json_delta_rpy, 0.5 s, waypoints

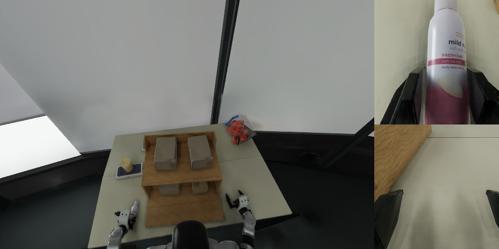R 308 -285 35, 95 25 -21, 24 -97 -5, 81. L 218 328 19, 69 -13 -71, -18 -98 1, 36. Camera -56 6 1043, 70 -3 -71, -5 -100 -1

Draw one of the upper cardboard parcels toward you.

{"right": {"position": {"x": 0.0, "y": 0.0, "z": 0.1}}, "left": {"position": {"x": -0.2, "y": -0.7, "z": 1.7}, "rotation": {"roll": 0.2, "pitch": -0.1, "yaw": 0.2}, "grip": 0.76}}
